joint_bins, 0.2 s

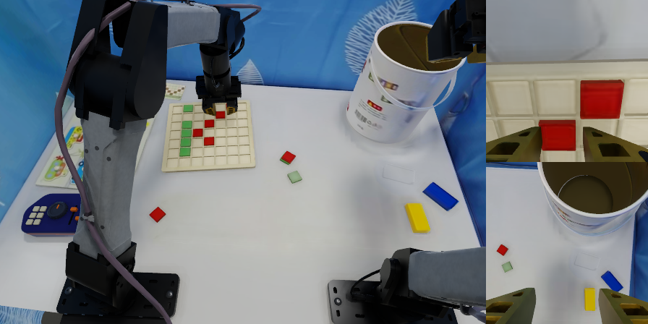R joints -12 77 97 -84 -5 -10, 274 -270 301, 45 1 -90, 0 -100 -1, 44. L joints -19 131 103 -59 -1 -24, 428 89 21, 6 1 -100, 9 -100 -1, 26. Camera -81 6 554, 55 3 -83, 4 -100 -1

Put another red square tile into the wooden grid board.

128 128 128 128 128 128 122 128 124 129 128 127 128 85
